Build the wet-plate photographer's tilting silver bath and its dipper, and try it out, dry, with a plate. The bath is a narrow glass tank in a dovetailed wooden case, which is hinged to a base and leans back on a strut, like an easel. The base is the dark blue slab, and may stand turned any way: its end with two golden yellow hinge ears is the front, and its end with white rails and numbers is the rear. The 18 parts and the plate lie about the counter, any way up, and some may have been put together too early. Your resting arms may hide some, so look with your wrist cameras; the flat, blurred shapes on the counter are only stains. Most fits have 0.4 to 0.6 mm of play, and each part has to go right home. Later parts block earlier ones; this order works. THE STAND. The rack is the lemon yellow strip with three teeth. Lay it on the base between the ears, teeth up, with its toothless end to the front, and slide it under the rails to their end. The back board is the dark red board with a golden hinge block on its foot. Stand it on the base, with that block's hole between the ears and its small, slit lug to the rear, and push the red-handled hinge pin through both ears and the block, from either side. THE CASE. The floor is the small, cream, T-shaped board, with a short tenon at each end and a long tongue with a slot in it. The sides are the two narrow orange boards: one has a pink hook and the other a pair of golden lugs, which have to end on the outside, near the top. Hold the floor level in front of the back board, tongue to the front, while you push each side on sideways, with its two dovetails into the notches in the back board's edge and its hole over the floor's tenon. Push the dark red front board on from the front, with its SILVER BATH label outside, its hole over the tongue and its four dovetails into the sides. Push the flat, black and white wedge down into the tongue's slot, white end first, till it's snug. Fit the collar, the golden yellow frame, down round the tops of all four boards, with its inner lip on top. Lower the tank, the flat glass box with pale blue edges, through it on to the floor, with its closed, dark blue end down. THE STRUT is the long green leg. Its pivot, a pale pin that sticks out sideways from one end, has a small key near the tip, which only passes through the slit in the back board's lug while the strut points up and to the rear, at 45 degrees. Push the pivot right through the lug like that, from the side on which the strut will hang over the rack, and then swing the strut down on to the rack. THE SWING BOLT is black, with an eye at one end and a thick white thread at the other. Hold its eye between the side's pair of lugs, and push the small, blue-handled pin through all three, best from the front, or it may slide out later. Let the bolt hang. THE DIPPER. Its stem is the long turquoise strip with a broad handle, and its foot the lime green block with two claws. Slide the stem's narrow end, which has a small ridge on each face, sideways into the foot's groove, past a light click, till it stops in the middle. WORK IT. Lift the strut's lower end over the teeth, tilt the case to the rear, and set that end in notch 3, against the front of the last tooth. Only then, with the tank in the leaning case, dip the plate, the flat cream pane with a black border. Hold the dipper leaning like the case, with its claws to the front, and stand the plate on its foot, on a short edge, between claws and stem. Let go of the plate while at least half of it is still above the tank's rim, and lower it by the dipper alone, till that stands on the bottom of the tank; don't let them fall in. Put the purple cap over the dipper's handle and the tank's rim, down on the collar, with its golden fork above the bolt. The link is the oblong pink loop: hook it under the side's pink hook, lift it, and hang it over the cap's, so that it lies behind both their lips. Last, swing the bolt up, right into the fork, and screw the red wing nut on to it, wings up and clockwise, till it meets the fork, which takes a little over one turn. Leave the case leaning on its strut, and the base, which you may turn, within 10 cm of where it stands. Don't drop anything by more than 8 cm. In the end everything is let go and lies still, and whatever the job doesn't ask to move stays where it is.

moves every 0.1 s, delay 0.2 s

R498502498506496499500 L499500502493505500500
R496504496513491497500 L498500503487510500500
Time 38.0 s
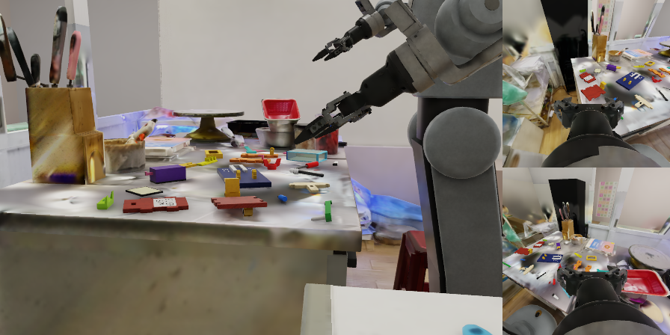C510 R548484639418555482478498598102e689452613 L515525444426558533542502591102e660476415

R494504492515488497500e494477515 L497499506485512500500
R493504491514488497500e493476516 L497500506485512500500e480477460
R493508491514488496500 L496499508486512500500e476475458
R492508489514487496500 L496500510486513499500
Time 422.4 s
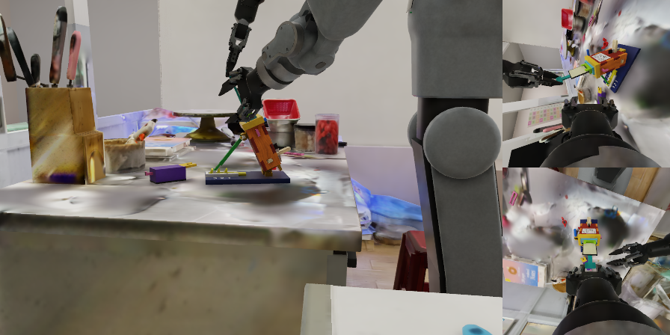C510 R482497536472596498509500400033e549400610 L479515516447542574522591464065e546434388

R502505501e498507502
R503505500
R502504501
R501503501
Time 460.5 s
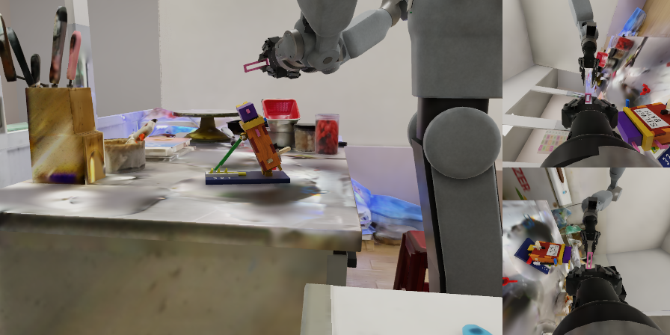C510 R506488565437509423482402503029e625435654 L501487553470512595529596497019e529427405

L500484486500502483490
L498487484499501483490
R496503495507501500500 L499490483500501483490
R492506491515502500500 L498493482499501483490
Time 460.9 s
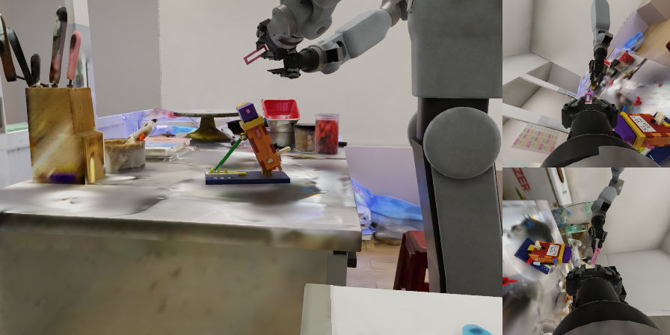C510 R506489564436511424482402501029e625435654 L501481547479521595557582495019e538422396

R489503485517501500500 L496498479498501483490
R487503481517500500500 L496500478498500483490
R486505477517499499500 L495505477498499483490
R485506475517499499500 L497506477498499483490
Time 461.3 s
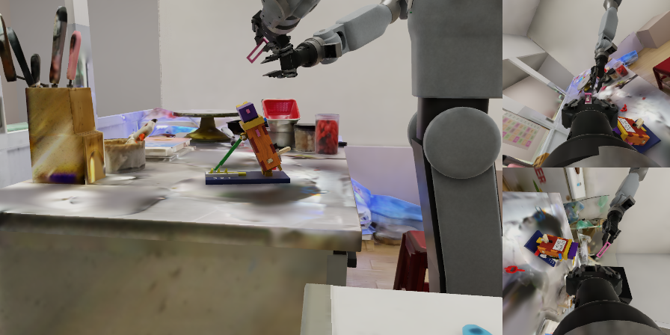C510 R501493561435528430480404480029e621433654 L501480539485527595575566492019e545421390

R483507474517498499500 L496510476497499483490
R483509473517498499500 L495511476497499483490
R482509473517498499500 L494514477496498483490
R483510472517497498500 L494516477495497483490
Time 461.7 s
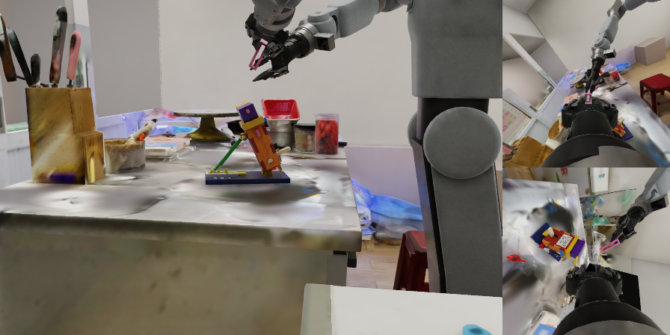C510 R494497552436547439478413456029e604427653 L501484530493534594589544490019e549422387

R482509474517496497500 L496519478495497483490
R481509477517496497500 L495521479495497483490
R481507480517497498500 L495523481495497483490
R483507481517496497500 L495525482494497483490
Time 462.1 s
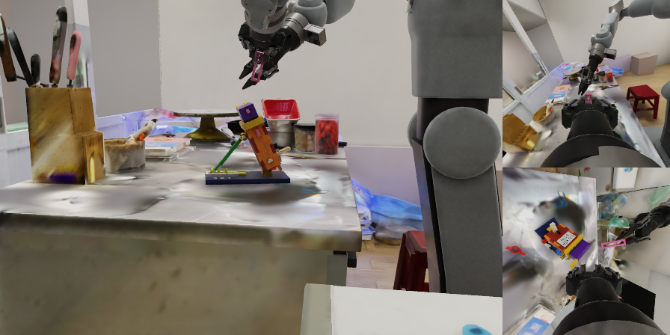C510 R488502542441564450476428435029e582418645 L500491521500541591598519492019e550422386

R485505484517495497500 L496528484494497483490
R486503487517496497500 L496528486494496483490
R491500492510498498500 L497531489493496483490
R495497496 L497531492492496483490
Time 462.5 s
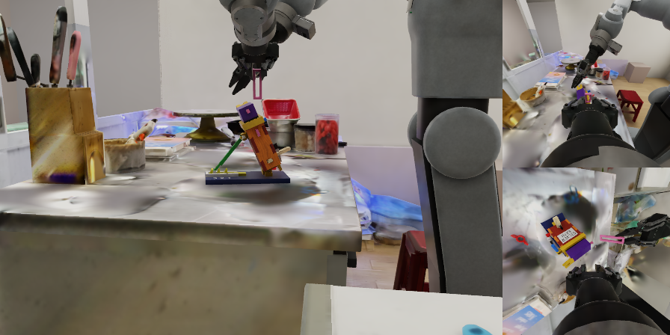C510 R483506536448578465476448418029e566409634 L499502515507547588600493496019e546422389

R497500501 L497533495492496483490
L497531497493496485490e480506515
L498521498495497491490e488506509
L498514501497498493490
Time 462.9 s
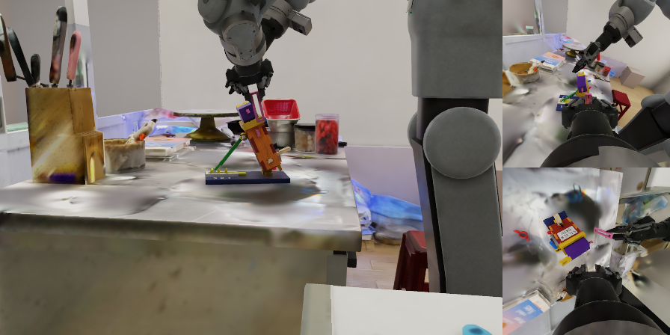C510 R482505535448579467477450417029e562407630 L499515513514554583595470503019e539422395

L499514504496498492490
L499512502497499495490
L499508504498499497490
L499508507498499497490
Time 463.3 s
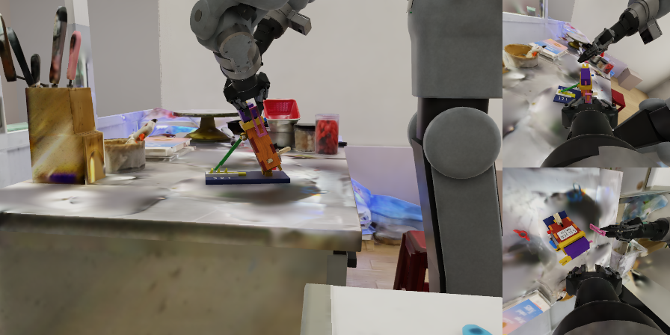C510 R481505535448579467477450417029e562407630 L498520513517556581592461507019e534423399

L500507508498499497490
L499504507
L500501506
L500500506
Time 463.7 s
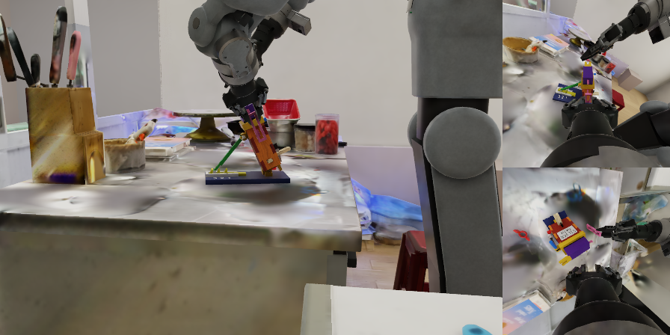C510 R481505535448579467477450417029e562407630 L498523516518557580590458510019e532424402

L500500506
L500501506
L500500506
L500500506
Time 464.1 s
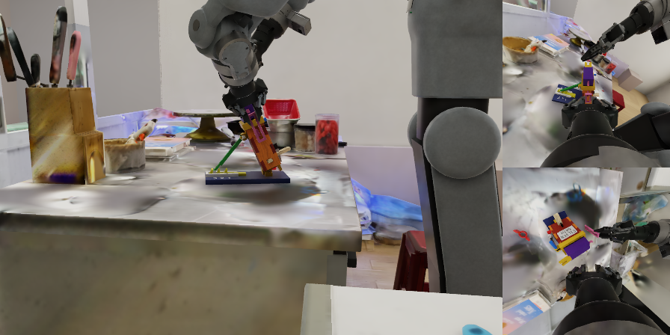C510 R481505535448579467477450417029e562407630 L498523518518557580590458510019e531424403

L501500504
hold
hold
hold
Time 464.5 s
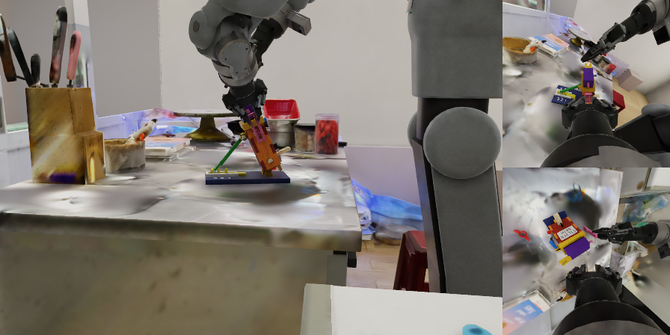C510 R481505535448579467477450417029e562407630 L498523519518557580590458510019e530424403

L500500502501500500490
L500500503502499500490
L500500504502498500490
L499499504503498500490
L500499504503499500490
L500500503502498500490
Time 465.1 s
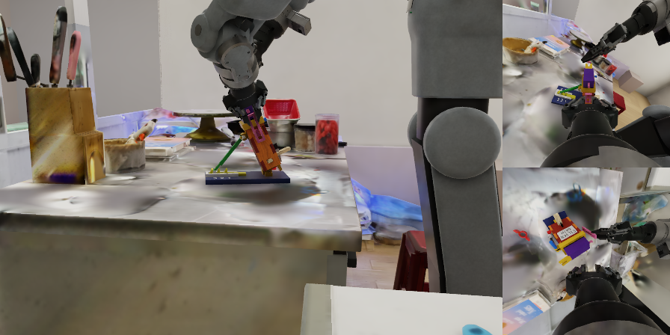C510 R481505535448579467477450417029e562407630 L497523520516555582590458511019e530425403

L499499503
L500499503
L500499503
L500500503
